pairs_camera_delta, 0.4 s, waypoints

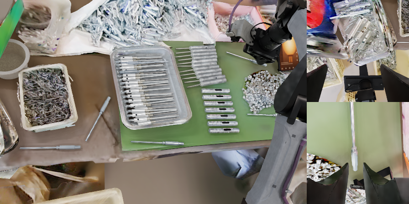R 339 -138 915, -21 24 95, 29 -91 29, 23. L -436 -63 412, -19 0 98, 98 1 19, 87. Camera 703, 18 -46 -87

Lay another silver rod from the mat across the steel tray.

R: position x=-3 y=+5 z=+13 rotation rx=-1.3 ry=-0.3 rz=-0.1 grip=+1 | L: position x=+0 y=+0 z=+0 rotation rx=+0.1 ry=+0.0 rz=+0.0
